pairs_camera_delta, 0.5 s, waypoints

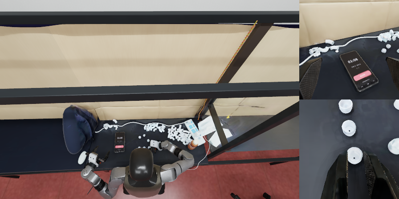R 0 385 1196, -77 27 58, 10 -84 53, 17. L -315 339 1015, 37 -64 68, 93 31 -21, 82. Camera 1233, 2 -53 -85

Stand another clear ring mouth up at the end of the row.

R: position x=-1 y=+1 z=+0 rotation rx=-0.3 ry=+0.0 rz=+0.2 grip=+20 | L: position x=+0 y=+0 z=+0
